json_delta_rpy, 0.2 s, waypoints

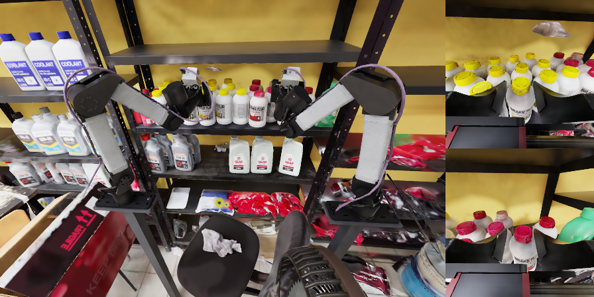R 393 -197 156, 93 -24 29, -25 -97 -1, 64. L 392 158 151, 94 -24 23, -25 -97 0, 64. Camera -416 -8 443, 80 9 -59, 9 -100 -3

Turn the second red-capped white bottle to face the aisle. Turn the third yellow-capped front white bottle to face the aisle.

{"right": {"position": {"x": -33.1, "y": -1.9, "z": -0.5}, "rotation": {"roll": 0.8, "pitch": 2.4, "yaw": 0.4}, "grip": 0.74}, "left": {"position": {"x": -29.2, "y": 6.8, "z": 3.3}, "rotation": {"roll": -0.4, "pitch": -0.9, "yaw": 1.6}}}
